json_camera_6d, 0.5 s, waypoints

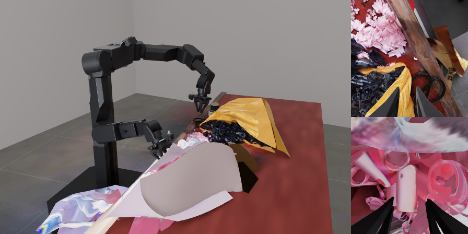R -41 200 1623, 43 90 -7, -66 26 -70, 46. L 148 -38 2114, -13 96 23, -65 -26 71, 24. Camera 819, 0 -94 -34
{"right": {"position": [-0.041, 0.200, 1.623], "rotation": [0.613, -0.354, -0.707, -0.660, 0.262, -0.704], "gripper": 0.046}, "left": {"position": [0.148, -0.038, 2.114], "rotation": [-0.745, 0.059, -0.665, -0.655, -0.257, 0.711], "gripper": 0.024}}

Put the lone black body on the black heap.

{"right": {"position": [-0.049, 0.160, 1.641], "rotation": [0.620, -0.365, -0.694, -0.647, 0.262, -0.716], "gripper": 0.046}, "left": {"position": [0.148, -0.038, 2.114], "rotation": [-0.745, 0.058, -0.665, -0.655, -0.257, 0.711], "gripper": 0.025}}
